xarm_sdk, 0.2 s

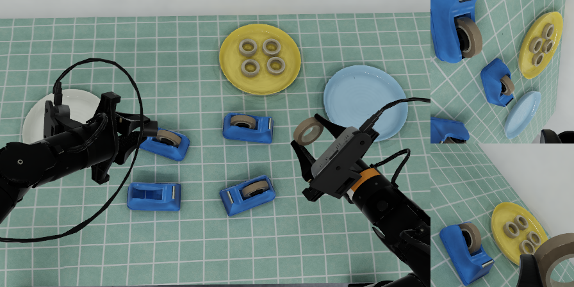R 258 -180 206, 83 43 -36, 56 -59 58, 51. L 273 99 209, 51 -59 -62, 64 -22 73, 25. Camera -1 0 858, 35 -3 -93, -3 -100 3
right.set_servo_cartesian([257.6, -180.4, 206.4, 121.8, -47.0, 93.2])
right.set_gripper_position(434)
left.set_servo_cartesian([273.5, 99.2, 208.7, 130.3, 15.4, 53.3])
left.set_gripper_position(213)

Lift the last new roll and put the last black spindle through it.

right.set_servo_cartesian([233.8, -147.6, 226.4, 112.3, -55.4, 109.6])
right.set_gripper_position(374)
left.set_servo_cartesian([254.7, 68.8, 226.3, 131.0, 27.9, 51.4])
left.set_gripper_position(181)
